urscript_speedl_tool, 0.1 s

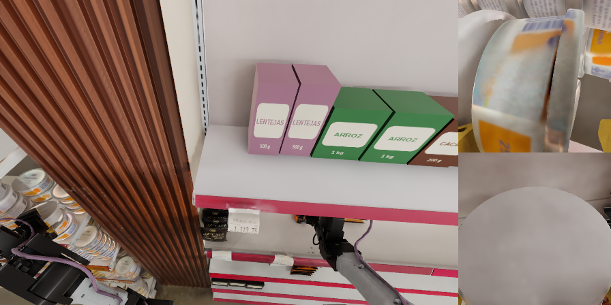R 372 704 395, 22 45 87, 97 -1 -24, 93. L -684 712 327, -48 42 77, -25 -91 34, 74. Camera 852, 2 71 71, 100 -3 0

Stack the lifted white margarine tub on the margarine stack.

speedl(in_tool([0.011, 0.000, 0.017, 0.00, 0.00, 0.00]), a=5) # right
rq_move(0) # right
speedl(in_tool([-0.011, -0.041, -0.022, 0.64, -0.05, 0.01]), a=5) # left
rq_move(53) # left
